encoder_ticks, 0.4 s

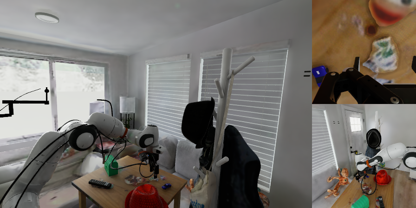R joints -5 25 1 -93 -3 120 25, 680 -56 31, 1 -2 -100, 45 89 -1, 83. Camera -38 -744 647, 72 69 -12, 69 -72 3
1994,2335,2064,989,2019,3416,2330,83

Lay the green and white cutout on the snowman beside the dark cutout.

1990,2362,2064,1012,2026,3411,2334,83
